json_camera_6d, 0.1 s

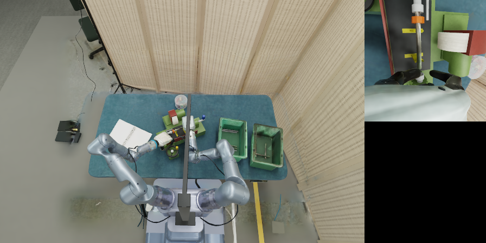R 22 17 1414, -10 18 98, -37 -92 13, 16, tips 0 106 103, -20 123 130, -26 79 87, -42 75 79, -59 69 78. L -94 164 1337, 19 60 78, 80 -56 23, 42, tips 3 87 123, 21 125 145, 30 69 105, 44 68 91, 58 62 77. Camera 1407, -2 -48 -88
{"right": {"position": [0.022, 0.017, 1.414], "rotation": [-0.925, 0.345, -0.159, -0.365, -0.922, 0.127], "gripper": 0.016, "thumb": [0.000, 0.106, 0.103], "index": [-0.020, 0.123, 0.130], "middle": [-0.026, 0.079, 0.087], "ring": [-0.042, 0.075, 0.079], "little": [-0.059, 0.069, 0.078]}, "left": {"position": [-0.094, 0.164, 1.337], "rotation": [-0.571, -0.580, 0.581, 0.799, -0.556, 0.230], "gripper": 0.042, "thumb": [0.003, 0.087, 0.123], "index": [0.021, 0.125, 0.145], "middle": [0.030, 0.069, 0.105], "ring": [0.044, 0.068, 0.091], "little": [0.058, 0.062, 0.077]}}

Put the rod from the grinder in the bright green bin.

{"right": {"position": [-0.005, 0.031, 1.416], "rotation": [-0.924, 0.345, -0.163, -0.366, -0.922, 0.125], "gripper": 0.023, "thumb": [0.000, 0.106, 0.102], "index": [-0.020, 0.122, 0.130], "middle": [-0.026, 0.079, 0.087], "ring": [-0.042, 0.075, 0.079], "little": [-0.059, 0.069, 0.078]}, "left": {"position": [-0.109, 0.166, 1.332], "rotation": [-0.654, -0.469, 0.594, 0.713, -0.645, 0.276], "gripper": 0.051, "thumb": [0.003, 0.087, 0.122], "index": [0.021, 0.126, 0.146], "middle": [0.030, 0.069, 0.105], "ring": [0.044, 0.068, 0.091], "little": [0.058, 0.062, 0.077]}}
